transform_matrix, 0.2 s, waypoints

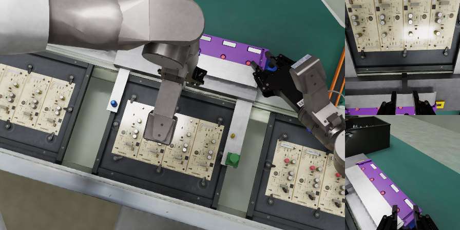R 458 -42 79, 61 69 -39, 77 -64 7, 28. L 377 105 87, 8 -1 -100, 0 100 -1, 28. Camera 141 45 854, 20 8 -98, 27 -96 -2
right matrix: 0.198 0.768 0.609 0.458 0.341 -0.636 0.692 -0.042 0.919 0.070 -0.388 0.079; gripper: 0.028
left matrix: -0.997 0.001 0.082 0.377 0.000 1.000 -0.006 0.105 -0.082 -0.006 -0.997 0.087; gripper: 0.028

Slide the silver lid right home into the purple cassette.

right matrix: 0.181 0.842 0.509 0.468 0.442 -0.531 0.723 -0.058 0.879 0.094 -0.468 0.081; gripper: 0.031
left matrix: -0.997 0.000 0.082 0.377 0.000 1.000 -0.005 0.105 -0.082 -0.005 -0.997 0.087; gripper: 0.029
